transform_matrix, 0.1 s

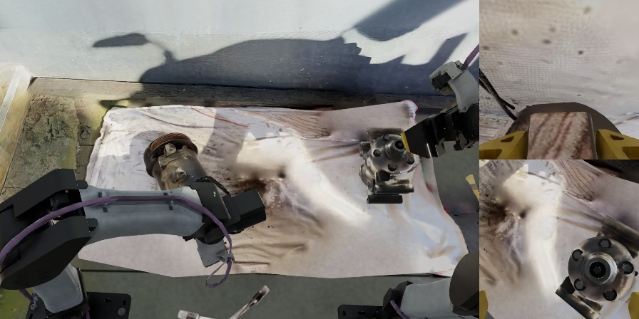R 292 -319 270, 38 49 -78, 58 -78 -21, 85. L 202 90 41, 44 26 -86, -47 88 2, 39. Camera -89 -17 822, 48 2 -88, 5 -100 0
right matrix: 0.716 0.585 0.382 0.292 0.379 -0.785 0.490 -0.319 0.586 -0.206 -0.783 0.270; gripper: 0.085
left matrix: -0.762 -0.474 0.441 0.202 -0.398 0.880 0.257 0.090 -0.510 0.020 -0.860 0.041; gripper: 0.039

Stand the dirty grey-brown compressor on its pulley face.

right matrix: 0.745 0.476 0.467 0.303 0.354 -0.876 0.327 -0.341 0.565 -0.078 -0.822 0.285
left matrix: -0.759 -0.481 0.439 0.204 -0.409 0.877 0.254 0.091 -0.507 0.013 -0.862 0.038; gripper: 0.000
